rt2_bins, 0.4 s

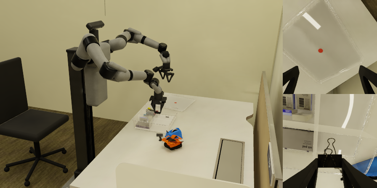R 439 -29 119, -3 4 -100, 99 15 -2, 35. L 362 413 196, 0 0 -100, -71 70 0, 89. Camera 943 -1638 850, -34 88 -34, 93 36 0

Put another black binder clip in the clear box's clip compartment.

0 129 173 128 119 126 118 175 128 128 128 128 128 128 2
